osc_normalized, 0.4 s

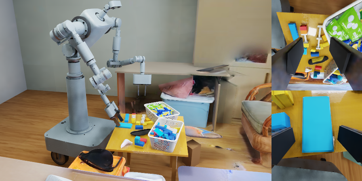R 249 -68 31, 52 7 -85, 14 -99 0, 83. L 362 163 218, 4 -19 -98, 95 30 -1, 50. Camera 1004 -1737 983, -32 88 -34, 94 34 0

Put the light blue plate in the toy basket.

[0.041, 0.007, -0.066, 0.007, 0.004, -0.011, -0.27, 0.000, 0.000, 0.000, 0.000, 0.000, 0.000, -0.14]
